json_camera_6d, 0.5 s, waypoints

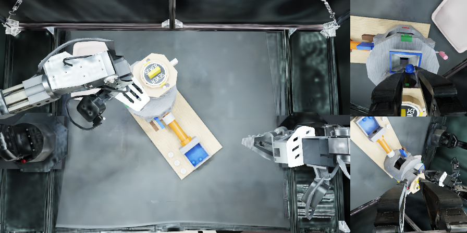R 161 53 494, -70 7 71, -70 11 -70, 18. L -119 -71 630, -2 9 100, -73 -69 4, 14. Camera 846, 2 -10 -99
{"right": {"position": [0.161, 0.053, 0.494], "rotation": [0.128, 0.991, 0.031, -0.704, 0.113, -0.701], "gripper": 0.018}, "left": {"position": [-0.119, -0.071, 0.630], "rotation": [-0.688, 0.722, -0.081, -0.726, -0.687, 0.044], "gripper": 0.014}}

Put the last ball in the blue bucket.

{"right": {"position": [0.161, 0.053, 0.494], "rotation": [0.127, 0.991, 0.030, -0.704, 0.112, -0.701], "gripper": 0.018}, "left": {"position": [-0.117, -0.064, 0.635], "rotation": [-0.694, 0.715, -0.082, -0.720, -0.692, 0.055], "gripper": 0.000}}
